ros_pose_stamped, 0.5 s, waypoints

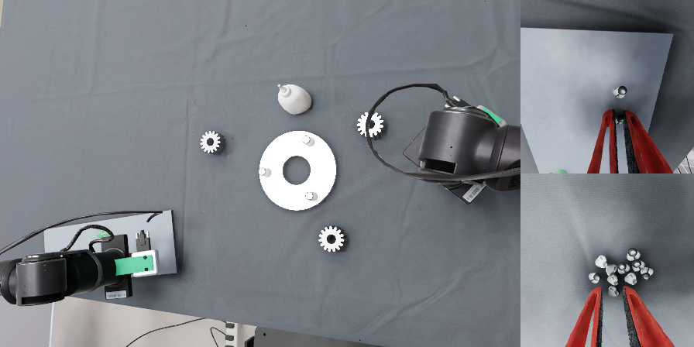R 359 -219 16, 0 1 -100, -65 -76 -1, 18. L 187 311 22, 0 1 -100, -99 -17 0, 8. Camera 298 -197 703, 8 36 -93, 3 -93 -36
right_pose: {position: {x: 0.3585, y: -0.2193, z: 0.0156}, orientation: {x: -0.939, y: 0.344, z: 0.000, w: 0.005}}
right_gripper: {position: 0.0177}
left_pose: {position: {x: 0.1868, y: 0.3111, z: 0.0220}, orientation: {x: -0.765, y: 0.644, z: 0.004, w: 0.003}}
left_gripper: {position: 0.0076}

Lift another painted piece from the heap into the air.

right_pose: {position: {x: 0.3575, y: -0.2196, z: 0.0123}, orientation: {x: -0.940, y: 0.342, z: 0.000, w: 0.001}}
right_gripper: {position: 0.0000}
left_pose: {position: {x: 0.1860, y: 0.3090, z: 0.0205}, orientation: {x: -0.764, y: 0.645, z: 0.003, w: 0.004}}
left_gripper: {position: 0.0205}
